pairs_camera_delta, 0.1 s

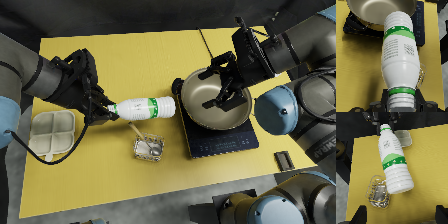R 89 -53 533, -76 34 55, -4 -87 49, 88. L -149 -2 542, 50 33 80, 31 79 -52, 35. Camera 762, 9 -43 -90

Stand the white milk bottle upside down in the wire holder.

R: position x=-43 y=+22 z=+17 rotation rx=+4.0 ry=-8.7 rz=-4.5 | L: position x=+1 y=+10 z=+14 rotation rx=+10.3 ry=+12.9 rz=+1.7 grip=-35
